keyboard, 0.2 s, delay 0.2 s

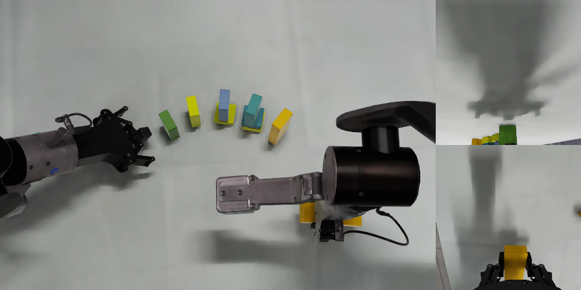R 127 804 103, -5 100 0, 1 0 100, 30. L -123 821 219, 62 70 34, -48 0 88, 0. Camera 865, -2 97 24, 100 2 0

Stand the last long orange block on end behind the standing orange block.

R> a8 r7 w11 i3 e9 j11 x30
